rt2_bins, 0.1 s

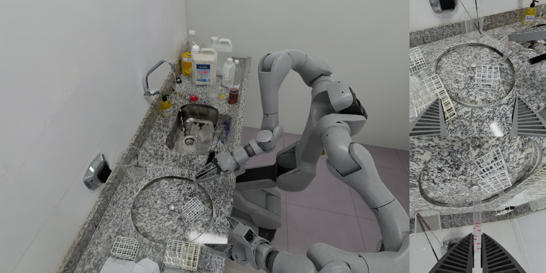R 484 270 331, 79 48 -37, -44 88 19, 12. L 360 467 319, 67 -38 -64, -50 -87 0, 118. Camera 360 724 1153, 13 -64 -75, -98 -20 0

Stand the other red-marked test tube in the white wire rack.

0 127 137 127 125 121 136 240 128 128 128 128 128 128 0
